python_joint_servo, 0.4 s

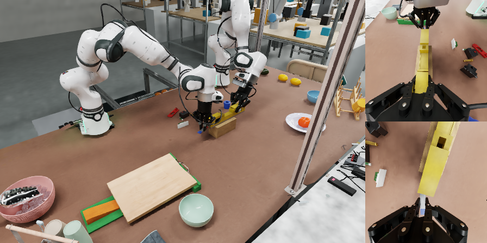R joints 9 36 38 -105 -32 129 -44, 468 -99 95, 2 -6 -100, 95 31 0, 18. L joints -27 17 -7 -129 -66 152 114, 463 154 117, 1 -57 -82, -100 -1 -1, 33. Camera 1270 -850 857, -67 51 -55, 61 79 -1
right.servo_j([0.162, 0.625, 0.658, -1.834, -0.550, 2.255, -0.774])
right.gripper.move(0.018)
left.servo_j([-0.469, 0.299, -0.125, -2.259, -1.155, 2.649, 1.994])
left.gripper.move(0.033)

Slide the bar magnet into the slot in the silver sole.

right.servo_j([0.178, 0.647, 0.651, -1.781, -0.544, 2.216, -0.763])
right.gripper.move(0.000)
left.servo_j([-0.468, 0.299, -0.125, -2.260, -1.155, 2.647, 1.995])
left.gripper.move(0.000)
